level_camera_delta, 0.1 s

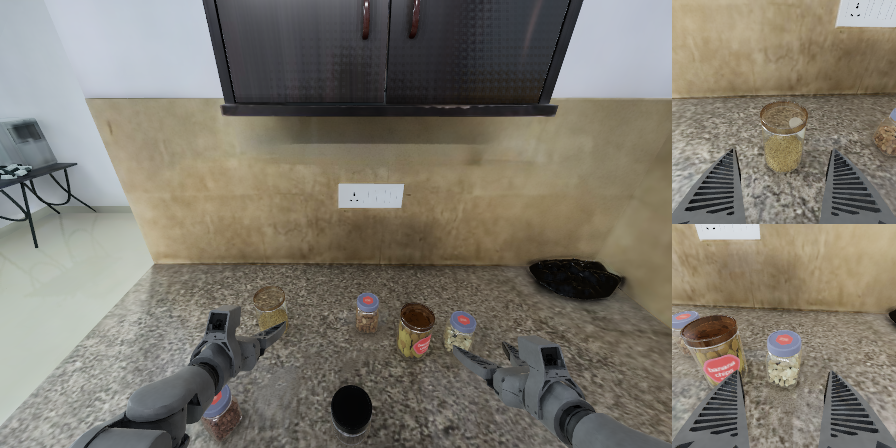R 339 573 407, -6 50 86, 100 0 7, 111. L -195 554 463, 9 50 86, 100 -1 -9, 118. Base. Camera 675, 0 50 87, 100 0 0

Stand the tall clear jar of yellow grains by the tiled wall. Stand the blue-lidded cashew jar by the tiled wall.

R502502503500500500499 L501502504500500501500
